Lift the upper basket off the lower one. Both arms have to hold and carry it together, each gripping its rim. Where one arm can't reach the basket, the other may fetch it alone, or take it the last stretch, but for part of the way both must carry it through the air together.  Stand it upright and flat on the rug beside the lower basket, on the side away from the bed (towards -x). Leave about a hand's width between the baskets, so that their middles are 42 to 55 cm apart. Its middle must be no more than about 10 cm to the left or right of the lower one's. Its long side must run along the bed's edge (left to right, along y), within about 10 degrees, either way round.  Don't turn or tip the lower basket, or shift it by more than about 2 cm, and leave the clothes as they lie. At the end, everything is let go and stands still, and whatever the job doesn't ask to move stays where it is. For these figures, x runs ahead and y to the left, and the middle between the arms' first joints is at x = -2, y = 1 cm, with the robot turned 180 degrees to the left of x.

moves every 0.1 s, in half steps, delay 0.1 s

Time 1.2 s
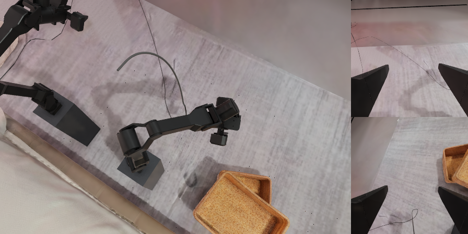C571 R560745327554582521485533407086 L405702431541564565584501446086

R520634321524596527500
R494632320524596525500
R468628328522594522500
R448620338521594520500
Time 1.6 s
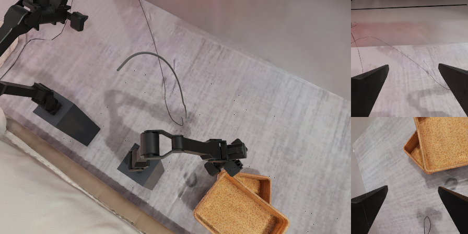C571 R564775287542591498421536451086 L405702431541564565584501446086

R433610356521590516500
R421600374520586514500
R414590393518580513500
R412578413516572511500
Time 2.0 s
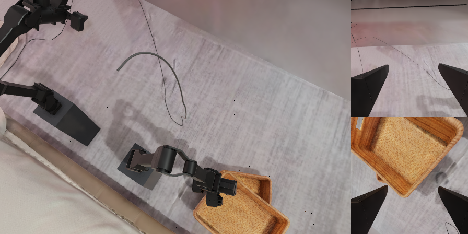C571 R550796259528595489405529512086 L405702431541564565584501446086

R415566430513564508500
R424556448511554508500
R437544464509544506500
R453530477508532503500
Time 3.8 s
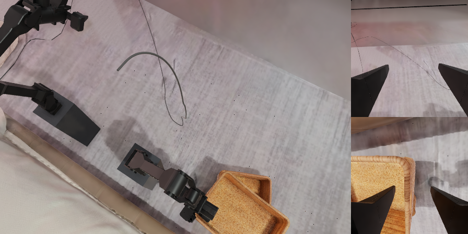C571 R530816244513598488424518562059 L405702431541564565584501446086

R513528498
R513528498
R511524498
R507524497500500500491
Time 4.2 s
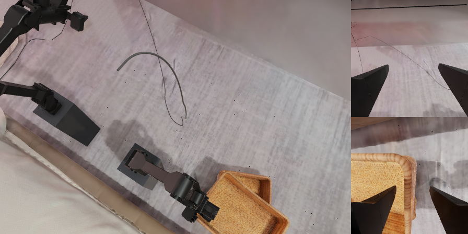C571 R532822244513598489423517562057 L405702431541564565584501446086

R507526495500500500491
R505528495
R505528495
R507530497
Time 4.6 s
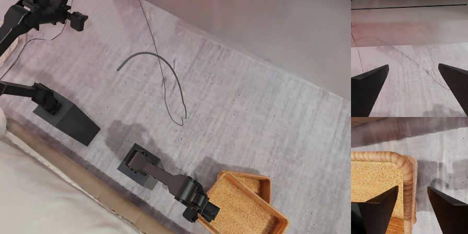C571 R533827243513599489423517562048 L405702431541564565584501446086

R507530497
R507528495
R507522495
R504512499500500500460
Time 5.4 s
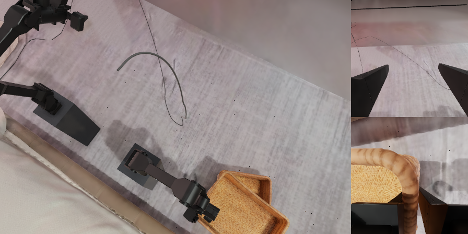C571 R534834242513599489423517562009 L405702431541564565584501446086

R502498500500500500492
R500500500500500500492
R500486500
R500470498
R502444500
R504426499
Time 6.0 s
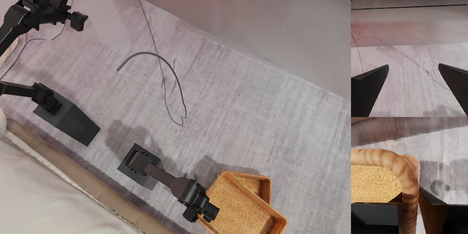C571 R533831243511599489423515562009 L405702431541564565584501446086

R509448496
R509480497
R504498499
R505498497
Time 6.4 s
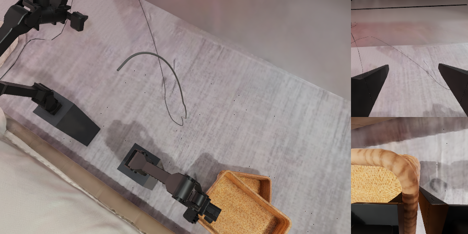C571 R533823243511599489423515562009 L405702431541564565584501446086

R509496497
R509494496
R507496497
hold
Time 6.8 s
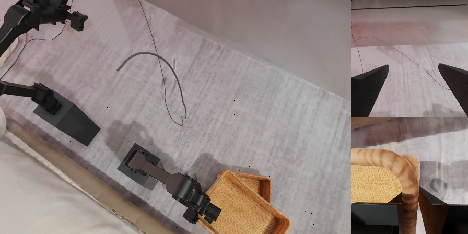C571 R533823242511599489423516562009 L405702431541564565584501446086

hold
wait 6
R497500506500496500492
R490498521500484500492
R480496541500468502492
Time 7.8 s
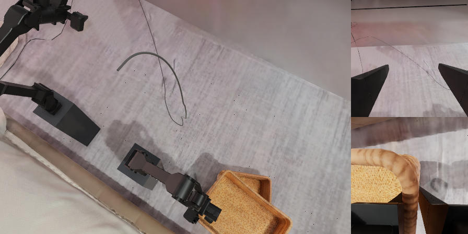C571 R533823243512599489422516561009 L405702431541564565584501446086

R469492559500452502492
R461490572500442500492
R454486577500436500492
R449484578500434500492
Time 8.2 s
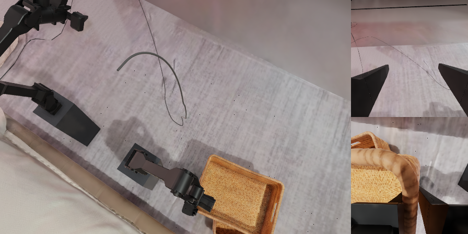C571 R527821254515599494406516531009 L405702431541564565584501446086

R446482576500434498492
R445482569498440498492
R449484560498448498492
R460486544500460498492
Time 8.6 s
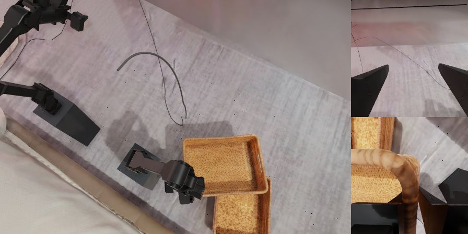C571 R517817268517598500402517488009 L405702431541564565584501446086

R473492526500476498492
R488496512500490500492
R495500505
hold
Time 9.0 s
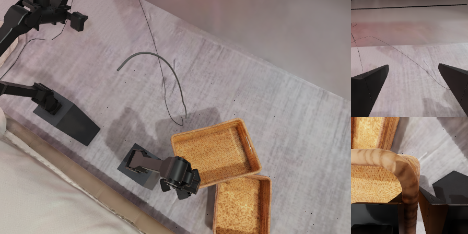C571 R513815272518598503405518473009 L405703431541565565584501446086

R497500504
R495500503
R495502503
hold
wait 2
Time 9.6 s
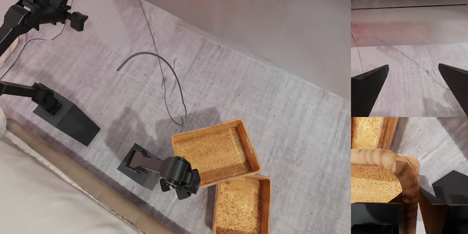C571 R513815272518598503405518473009 L405702431541564565584500446086

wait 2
L506502501
L528506505498504500500
L555516510496510499500
L583522513494514501500
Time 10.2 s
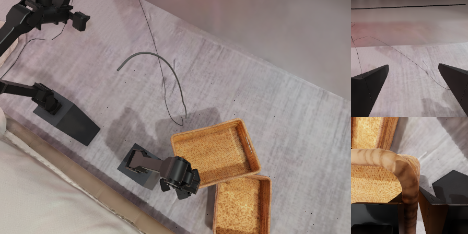C571 R513815272518598503405518473009 L409703431542565563583500445086

L612534508492516501500
L640544499492520501500
L661558484492522501500
L679574465491524503500
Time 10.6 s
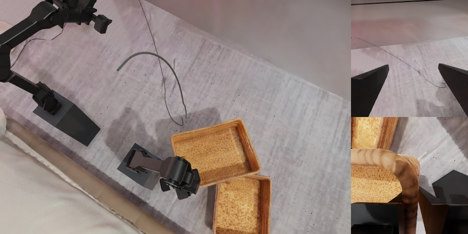C571 R513815272518598503405518473009 L433711432549568554576497435086

L692592439491526503500
L697608411491526504500
L692622382491528504500
L681634354493528505500
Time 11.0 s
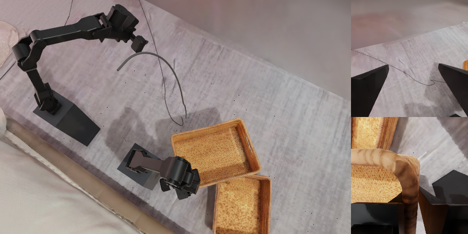C571 R513815272518598503405518473009 L471731418556573540563495422086

L663646328493528507500
L638654309495528507500
L609652300495528505500
L577654300497526506500
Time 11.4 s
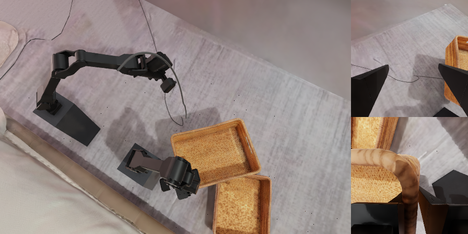C571 R513815273518598503405518473009 L501761382559577525546493412086

L551646308497522506500
L528634324497520506500
L509614347499518504500
L497596380499514504500
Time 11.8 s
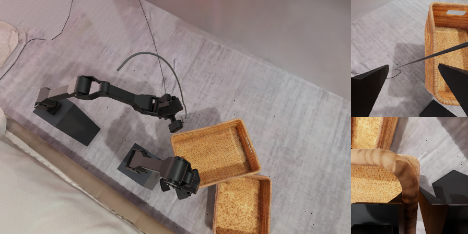C571 R513815273518598503405518473009 L509789345559580514532493406086

L493572413500510502500
L495540450
L497514483
hold
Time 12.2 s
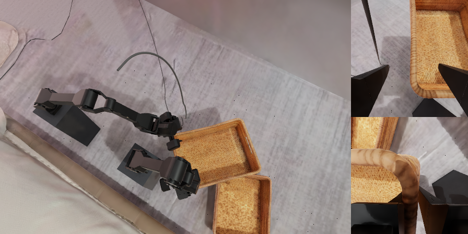C571 R513815273518598503405518473009 L508801330559580510526494404086

hold
hold
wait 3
L506510501500500500460
L512516500500502500460
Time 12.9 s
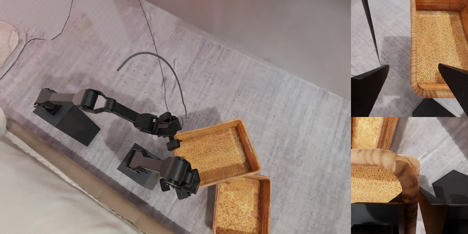C571 R513815273518598503405518473009 L508802330559580511526494404079

L516514503500502500474
L510516502500502500495
L510514502500500500510
L510512502
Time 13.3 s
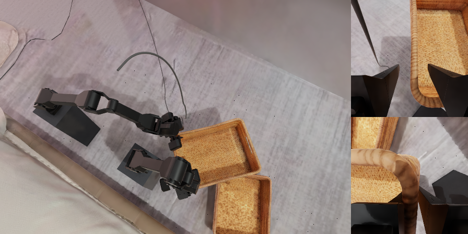C571 R513815273518598503405518473009 L510805330559580510526493404046

L510510502
L508510501
L508508499
L508508501
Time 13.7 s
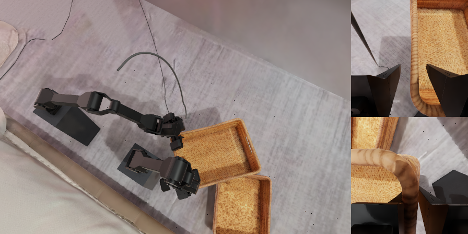C571 R513815273518598503405518473009 L512807330559580510526493404044

L506508501498502500500
L506508499
L506508501
L506508499
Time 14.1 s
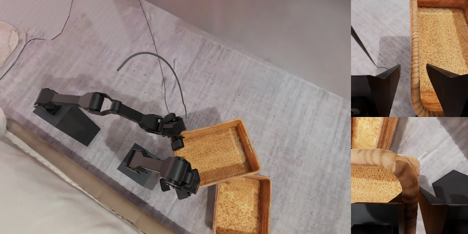C571 R513815273518598503405518473009 L513809331559580509525492404044

L506506499
L506506501
L504508501
L506508501
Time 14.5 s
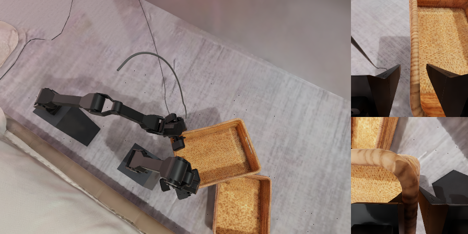C571 R513815273518598503405518473009 L514810331559580509525492404044

L508506499
L504504499
L500502500500502500460
L500500498500502498460
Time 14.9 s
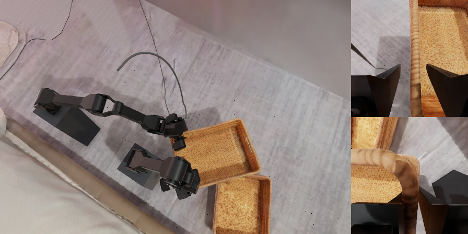C571 R513815273518598503405518473009 L515811331559580509525492404037

L500502502500500500469
L502498502500500500491
L500500500500500500494
L500500500500500500494
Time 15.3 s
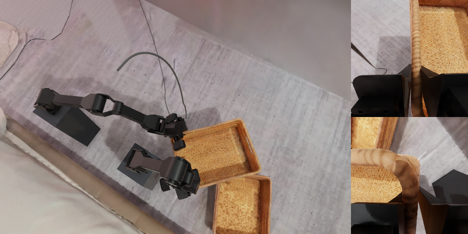C571 R513815273518598503405518474009 L515811331559580509525492404006

L500500500500500500494
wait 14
L502496500
hold
hold
hold
hold
R506494509 L501492508500498500494
R513486517500496498492 L499490516500496500494
R518476534502492500492 L502478535500492500494
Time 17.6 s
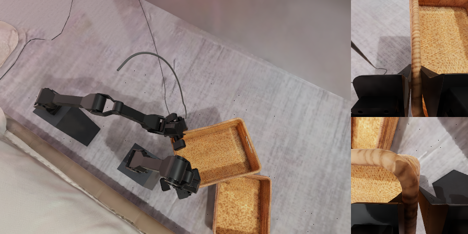C571 R514814274518598503405518473009 L515811332559580509526492404006

R522468547502490500492 L504468545500490500494
R532460561502488500492 L504458558500488502494
R532454569502486500492 L502454565500486500494
R535448577500484500492 L501448575500484500494
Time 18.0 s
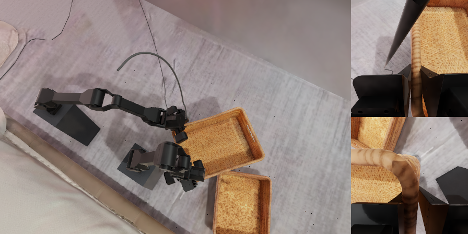C571 R519808283517598505408518466009 L516804342558580514533492406006

R536444584500484498492 L498446579500482500494
R529444585502484500492 L496444581500482502494
R529444587502484500492 L494446576500484502494
R524450580500486500492 L495448572500486500494
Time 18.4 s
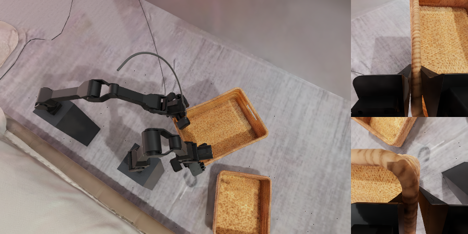C571 R525797299517598507412518456009 L516793357556580521544493410006

R523454573500486500492 L494454566500486500494
R516462560502488500492 L495464552500490500494
R513468549502492500492 L495470540500492500494
R505484527 L498482522
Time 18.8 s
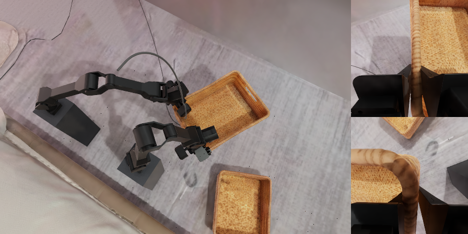C571 R529789313515598509416518448009 L515784369554580526551493414006

R503494509 L499494506
hold
hold
hold
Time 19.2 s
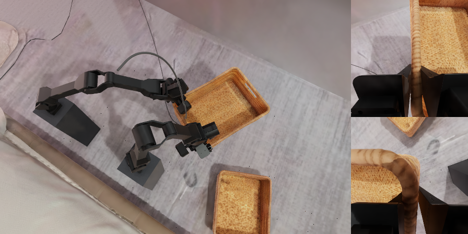C571 R530787315515598509417518448009 L515783371553580527552494415006

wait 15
L500498500500500500532
L500500500500500500532
L500502498500500500527
L502498502500500500506
hold
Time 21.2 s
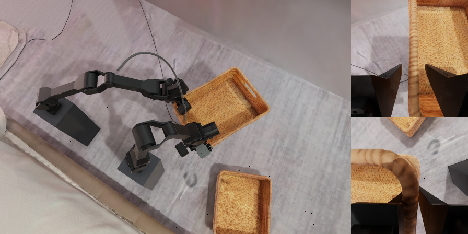C571 R530787315515598509417518448009 L515783371553580526552493415039

hold
hold
hold
L485482493500500500517
